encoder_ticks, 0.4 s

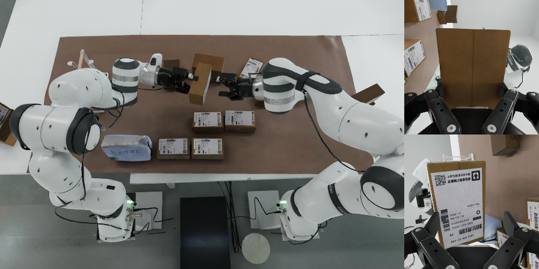R joints 39 -20 -8 -145 100 145 -33, 418 -37 248, 26 89 -36, -11 -35 -93, 88. L joints -8 6 -11 -128 -89 90 44, 428 33 252, -27 -96 0, 1 0 100, 79. Camera -140 10 1135, 37 1 -93, -1 -100 -1
2492,1822,1957,398,3181,3702,1675,88,1960,2111,1924,596,1034,3076,2550,79

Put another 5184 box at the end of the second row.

2501,1818,1954,411,3223,3678,1645,88,1960,2111,1924,596,1034,3076,2550,39
